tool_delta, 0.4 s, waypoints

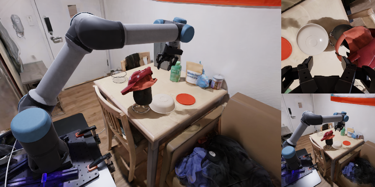R 153 424 917, -22 97 3, -97 -22 -15, 61. Camera 754, 0 56 83, 100 0 0

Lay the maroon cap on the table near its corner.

R452555456497511519493
